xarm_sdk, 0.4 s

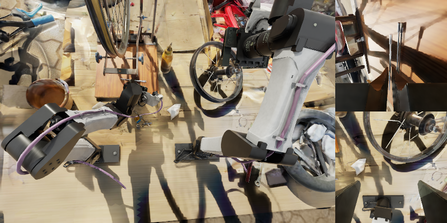R 275 -277 287, 48 0 -88, -2 -100 -1, 87. L 322 69 31, 82 -27 -50, -51 3 -86, 4. Camera -6 0 712, 26 -13 -96, -3 -99 12
right.set_servo_cartesian([275.0, -276.6, 287.2, -179.3, -28.4, -1.4])
right.set_gripper_position(850)
left.set_servo_cartesian([322.0, 68.6, 30.9, -120.2, -6.5, -104.4])
left.set_gripper_position(41)

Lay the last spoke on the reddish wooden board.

right.set_servo_cartesian([275.1, -276.5, 287.3, -179.3, -28.5, -1.3])
left.set_servo_cartesian([315.8, 79.2, 13.9, -122.5, -4.5, -103.8])
left.set_gripper_position(168)
